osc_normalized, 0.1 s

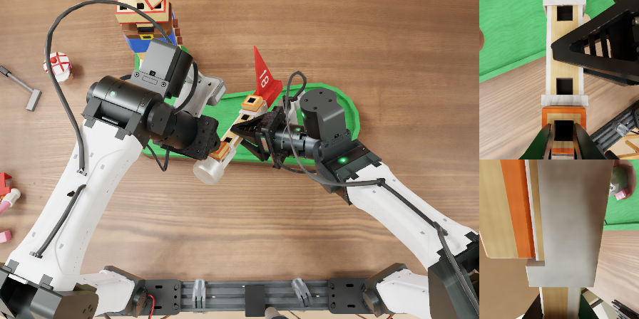R 300 29 182, 29 87 -40, -45 -24 -86, 16. L 262 75 232, 7 -44 -90, -39 -84 38, 15. Camera 32 22 907, 28 1 -96, -1 -100 -1

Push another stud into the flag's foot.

[-0.002, 0.000, -0.004, -0.004, 0.005, -0.001, 1.00, 0.013, 0.002, 0.027, -0.009, -0.026, 0.008, 0.72]
